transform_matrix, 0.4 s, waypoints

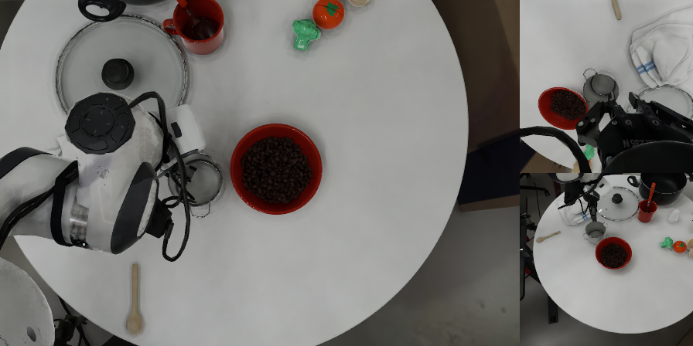R 542 -14 102, 0 -3 -100, 10 99 -3, 35. Camera 478 -192 979, 12 3 -99, 30 -95 1
matrix: -0.995 0.095 -0.001 0.542 0.095 0.995 -0.031 -0.014 -0.002 -0.031 -1.000 0.102; gripper: 0.035

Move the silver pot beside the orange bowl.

matrix: -0.996 0.088 -0.004 0.544 0.088 0.996 -0.032 -0.019 0.001 -0.033 -0.999 0.056; gripper: 0.034
